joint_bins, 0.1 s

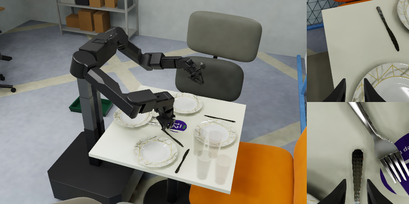R joints -69 16 92 -73 5 76 12, 445 -73 35, 0 1 -100, 55 84 1, 26. L joints 29 -37 -15 82 43 -8 -56, 564 345 148, 72 -19 -67, -25 -97 1, 22. Camera 880 -1459 1221, -29 77 -56, 94 35 0

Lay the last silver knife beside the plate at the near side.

128 127 130 130 130 126 126 68 128 128 128 128 128 128 128 55
